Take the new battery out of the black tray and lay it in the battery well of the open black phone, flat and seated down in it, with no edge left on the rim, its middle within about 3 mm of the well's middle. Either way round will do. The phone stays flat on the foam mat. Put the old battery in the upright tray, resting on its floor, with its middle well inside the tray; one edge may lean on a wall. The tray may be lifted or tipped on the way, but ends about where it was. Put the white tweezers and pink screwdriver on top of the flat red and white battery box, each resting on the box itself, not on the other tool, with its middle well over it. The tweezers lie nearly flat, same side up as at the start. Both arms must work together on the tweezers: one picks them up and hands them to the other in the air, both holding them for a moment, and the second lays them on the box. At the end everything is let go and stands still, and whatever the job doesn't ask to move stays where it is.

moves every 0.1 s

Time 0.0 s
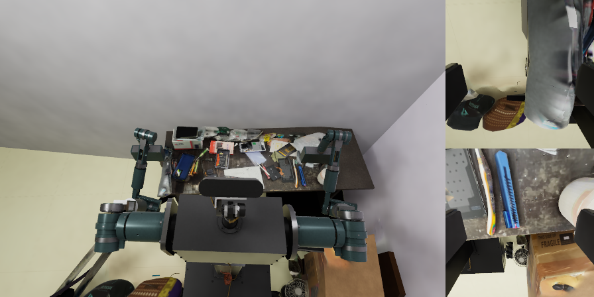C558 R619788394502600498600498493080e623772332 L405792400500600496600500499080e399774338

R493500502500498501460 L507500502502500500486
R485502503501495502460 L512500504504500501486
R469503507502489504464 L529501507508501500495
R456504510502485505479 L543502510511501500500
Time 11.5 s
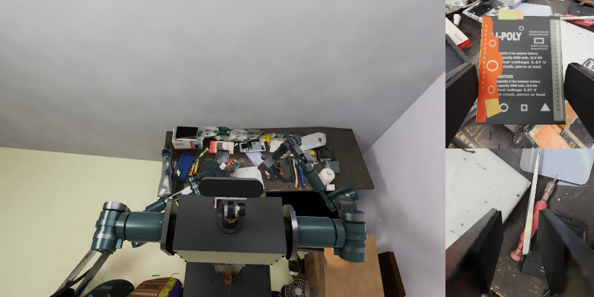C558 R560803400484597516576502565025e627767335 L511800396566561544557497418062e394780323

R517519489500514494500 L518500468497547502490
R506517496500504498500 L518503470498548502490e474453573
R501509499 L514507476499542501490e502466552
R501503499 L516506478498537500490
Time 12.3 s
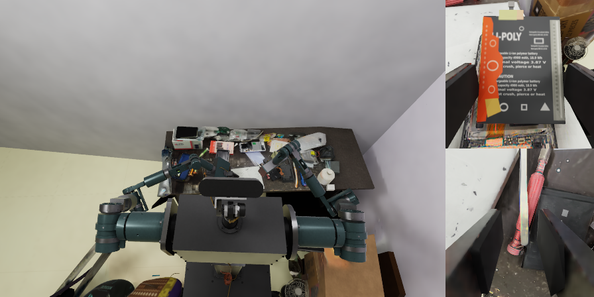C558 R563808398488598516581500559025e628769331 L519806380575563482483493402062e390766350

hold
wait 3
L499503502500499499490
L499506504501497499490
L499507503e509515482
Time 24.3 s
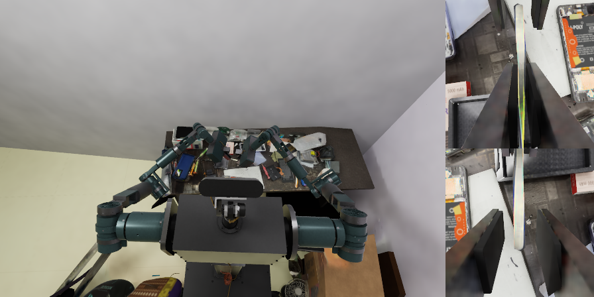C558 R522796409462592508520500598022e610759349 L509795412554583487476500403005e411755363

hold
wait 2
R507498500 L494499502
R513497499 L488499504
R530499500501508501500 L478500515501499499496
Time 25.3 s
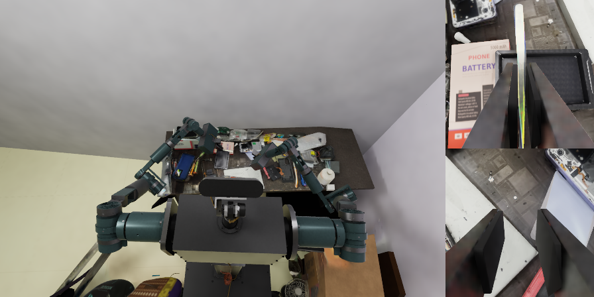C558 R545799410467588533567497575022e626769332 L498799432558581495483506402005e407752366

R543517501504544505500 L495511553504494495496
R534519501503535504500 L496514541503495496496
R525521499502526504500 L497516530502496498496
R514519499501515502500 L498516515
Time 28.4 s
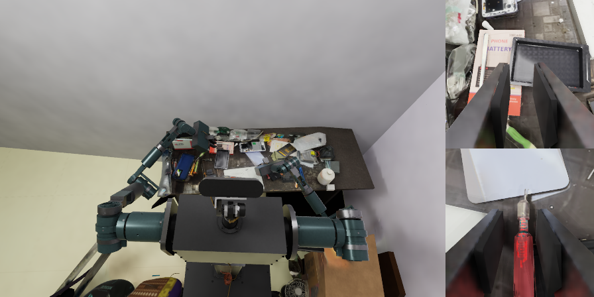C558 R559816410483585550594499533022e628777313 L487791430558581506500507400016e396757360

L456490460495484508500
L455490461494483508500
L458491465495484508500
L463492468496485507500
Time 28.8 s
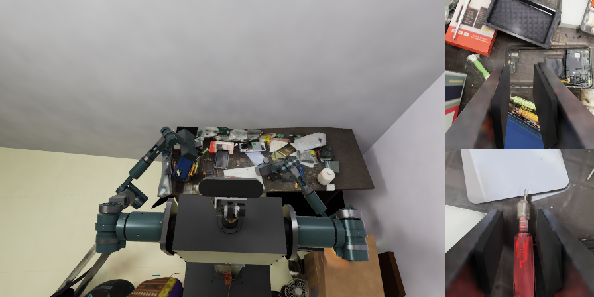C558 R559816410483585550594499533022e629777313 L468786415546588512524501403016e384762351

Re505497505 L475495478497490504500
Re506496505 L485497487498495503500
L493499494499497502500
L499500498
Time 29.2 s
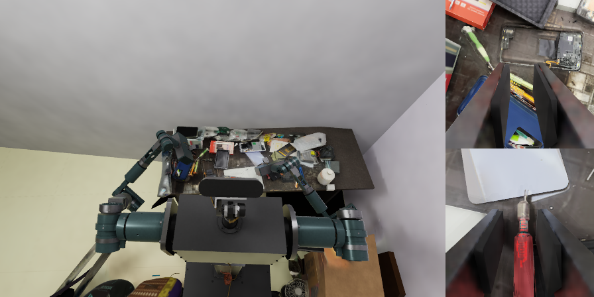C558 R559816410483585550594499533022e630776314 L462785410541590513532500405016e380763348

hold
hold
hold
R500500500499500501478
R500500500499500501478
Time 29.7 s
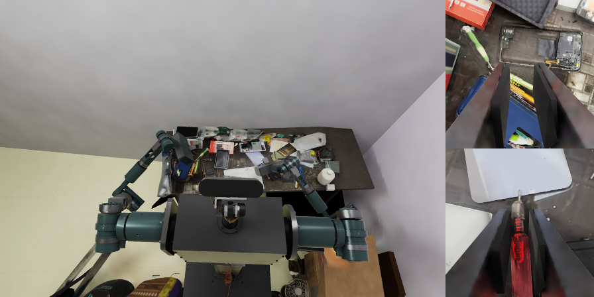C558 R559816409482585550594500534012e630776314 L462785410541590513532500405016e380763348

R501500500500500500489
R501500501500500500489
R500500500500500500489
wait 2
R500493501
R500485501
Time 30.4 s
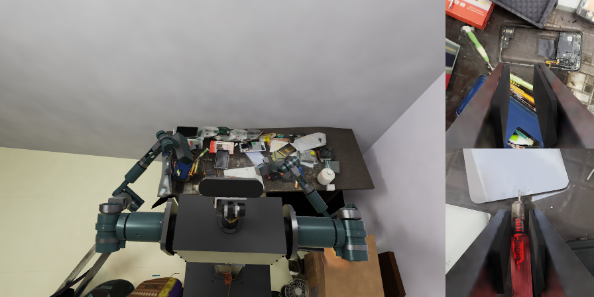C558 R559815409483585550594500534012e630776315 L462785410541590513532500405016e380763348

R495473503501497500490
R490463505501495500490
R473472513502485499490
R458484520504476498490
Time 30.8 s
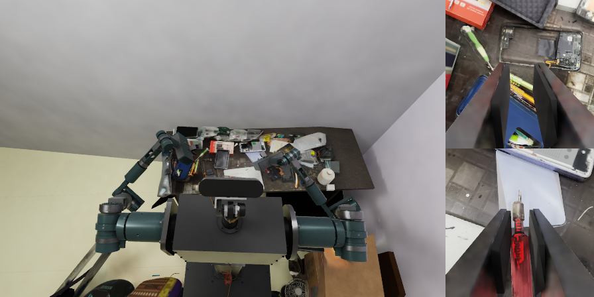C558 R552803414476584548587498549012e628772325 L462785410541590513532500405016e380763348

R449490523504472498490
R444491525504469498490
R442491526504468498490
R442490526504468498490
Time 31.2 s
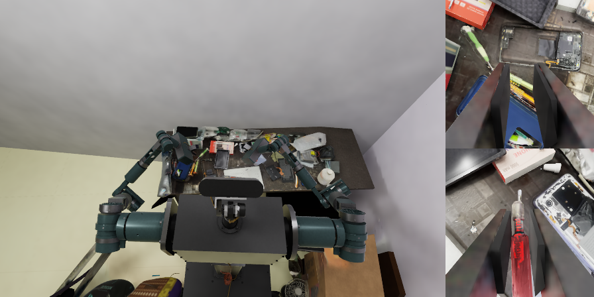C558 R529800425458583536555491583012e618764341 L462785410541590513532500405016e380763348

R442490526504468498490
R442490525504469498490
R442495526503474498490
R442499526502479499490
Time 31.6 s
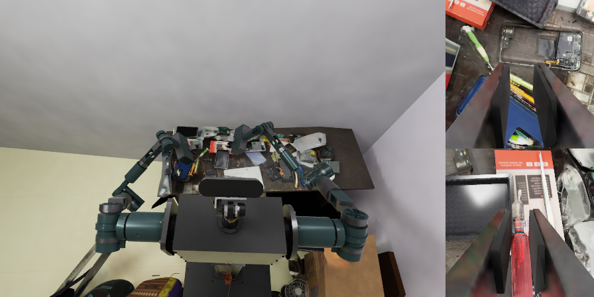C558 R506799437449584520515486598012e598750356 L462785410541590513532500405016e380763348

R453506521501489500490
R464512516
R481516508
R491514502
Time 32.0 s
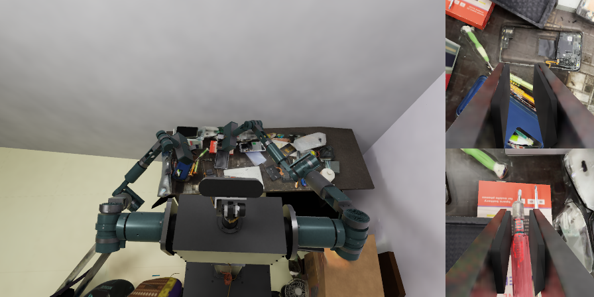C558 R494804443448584517509486599012e582740361 L462785410541590513532500405016e380763348

R497508500
R499502500
hold
hold
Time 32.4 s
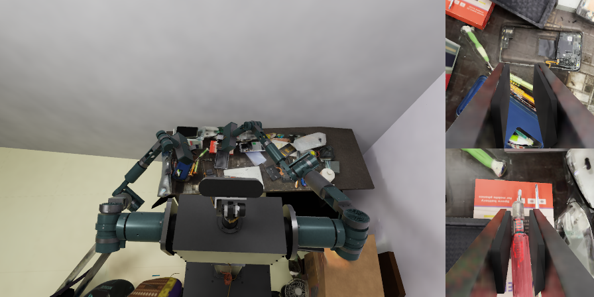C558 R493806443448584517509486599012e581740361 L462785410541590513532500405016e380763348

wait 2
R500504499
R500507499500501500490
R500509499
R500510499500501500490
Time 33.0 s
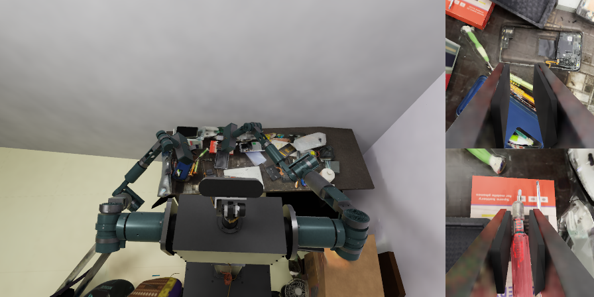C558 R493808443448583518510485598012e581741360 L462785410541590513532500405016e380763348

R500509499
R500507499
R500503500
hold
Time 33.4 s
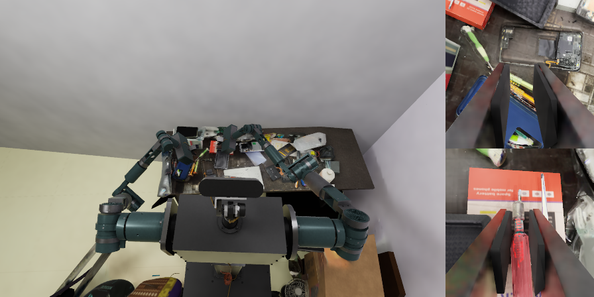C558 R493810443448583518511486598012e580741360 L462785410541590513532500405016e380763348

hold
hold
R500500500500501500514
R500500500500501500506
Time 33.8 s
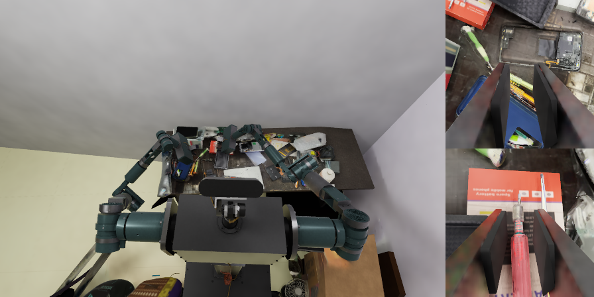C558 R493810443448583518511486598018e580741360 L462785410541590513532500405016e380763348

hold
hold
hold
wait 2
R500494498
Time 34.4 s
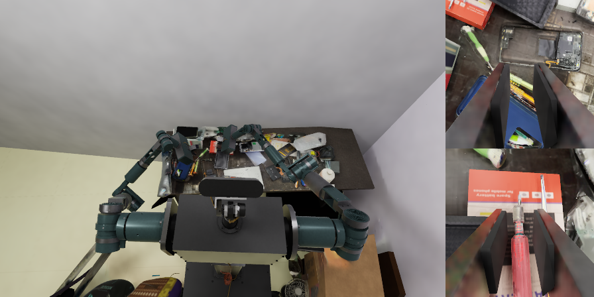C558 R493810443448583518512486598018e581742360 L462785410541590513532500405016e380763348

R500487497
R509478491
R518471486
R535475480500502499500
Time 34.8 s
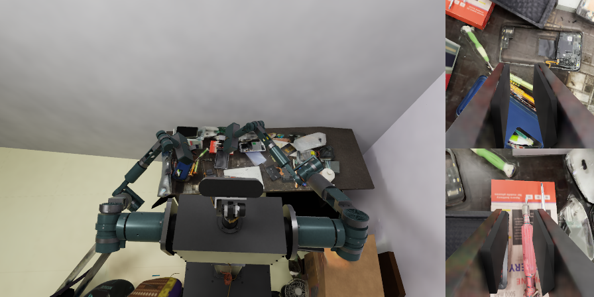C558 R498799438448583519512486598018e591747358 L462785410541590513532500405016e380763348

R546479475500505499500
R555491475498515499500
R557500475496522499500
R559506474495525499500
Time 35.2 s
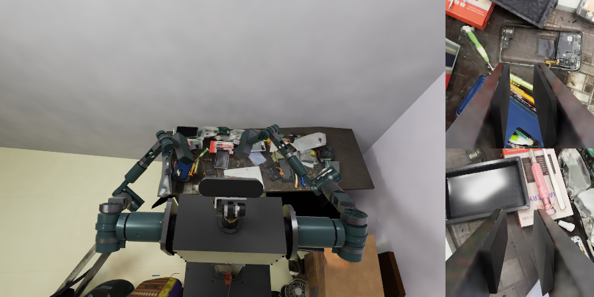C558 R519795426454585527536490593018e612758350 L462785410541590513532500405016e380763348

R558506475495527499500
R558505475495527499500
R557505475495527499500
R557505475495527499500
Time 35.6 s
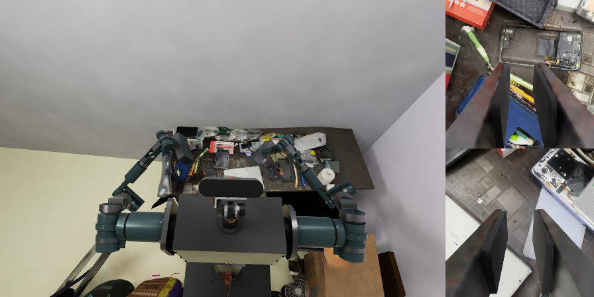C558 R543797414468588536571496571018e627765337 L462785410541590513532500405016e380763348

R557505475494527499500
R557508475495524499500
R555510476496521499500
R544517481498512499500
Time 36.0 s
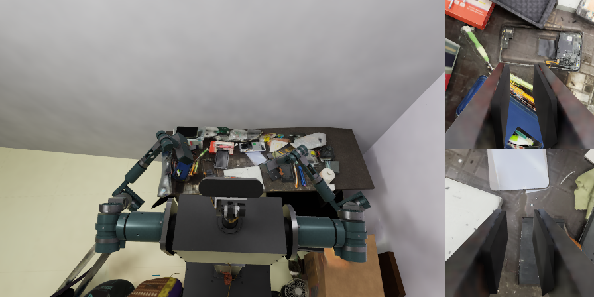C558 R565801404481590539590499544018e639768325 L462785410541590513532500405016e380763348

R533523486499503500500
R519523491
R509519497
R502510499
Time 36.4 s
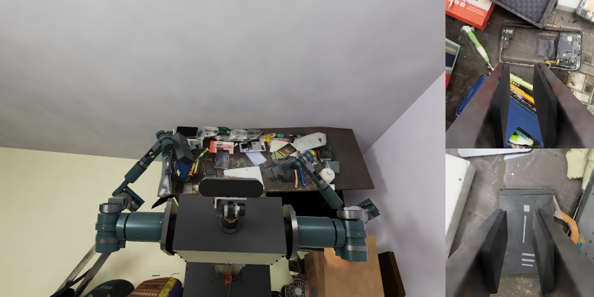C558 R572808401482591538590500543018e645768317 L462785410541590513532500405016e380763348

R501503499
hold
hold
hold
R499503500500501499540
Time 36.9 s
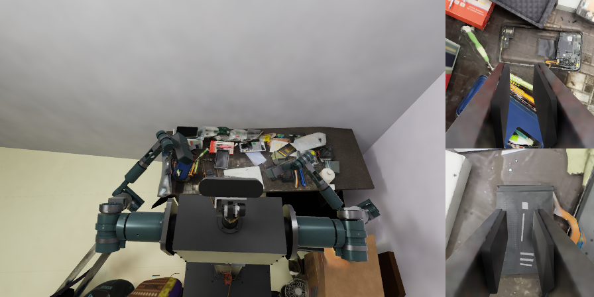C558 R572809401483591538591500542028e645768317 L462785410541590513532500405016e380763348

R499506500500501499540
R499507500500501500536
R500508500500502500516
R500510500
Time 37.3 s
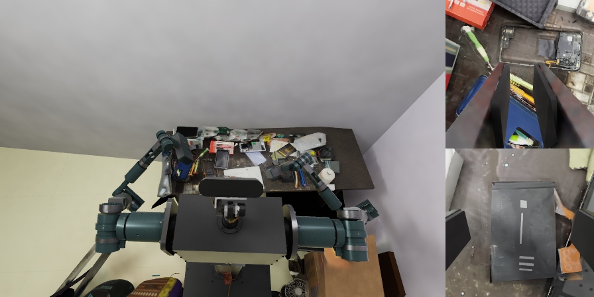C558 R572812401484591539591499541074e644769316 L462785410541590513532500405016e380763348

R499511500e505497500
R500511500e506496501
R501509500
R501505500
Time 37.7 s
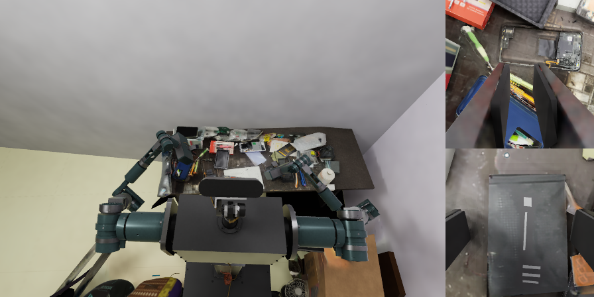C558 R572816401484591539591499541074e645768316 L462785410541590513532500405016e380763348

hold
hold
hold
R500500500500500500471
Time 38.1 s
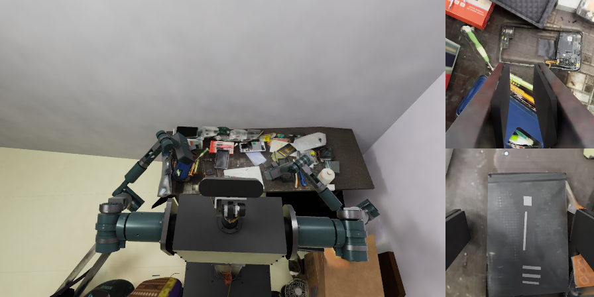C558 R572816401484591539591499540066e645768316 L462785410541590513532500405016e380763348

R500500500500500500471
R500500500500500500488
R500500500500500500488
R500500500500500500488
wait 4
R500494500
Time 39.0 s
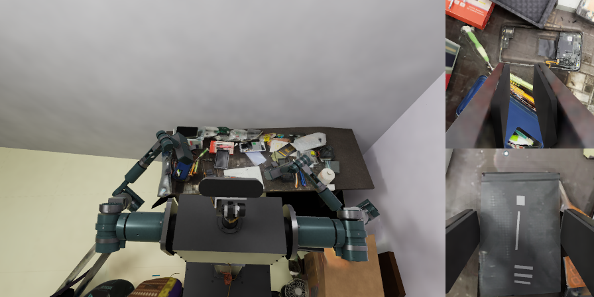C558 R572816401484591539591499540058e645768316 L462785410541590513532500405016e380763348

R500488500
R496475501501502500490
R492464502501503500490
R474471506502506501490
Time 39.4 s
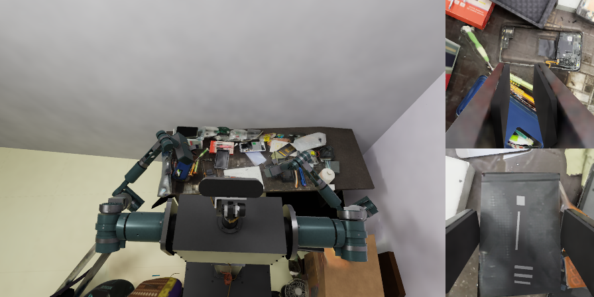C558 R570806401486591540593498536058e641768321 L462785410541590513532500405016e380763348

R460482510503511501490e459508523
R446489509503513502490e445510522
R442492510503514501490
R438493509503514502490
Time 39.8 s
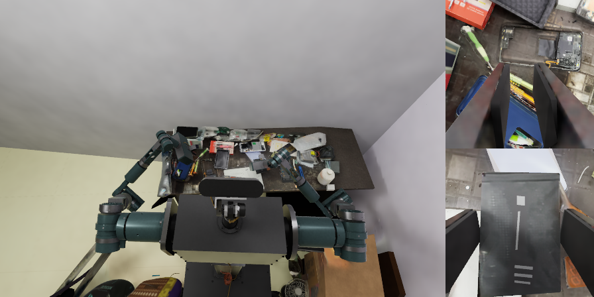C558 R550802406495588546599498516058e619771330 L462785410541590513532500405016e380763348

R438493509503514502490
R439494509503514501490
R439495509503514501490
R443498508502510502490
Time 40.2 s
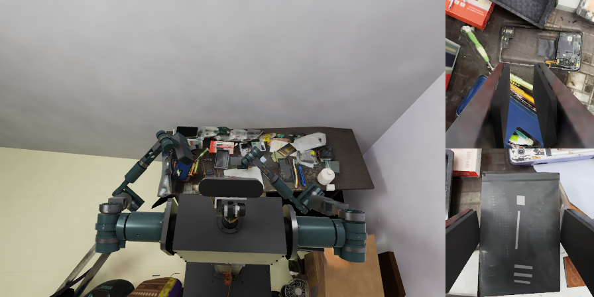C558 R526801412504586550600499494058e592769335 L462785410541590513532500405016e380763348

R448501507501507501490
R456504507501505500490
R457505506
R471505504e481484510
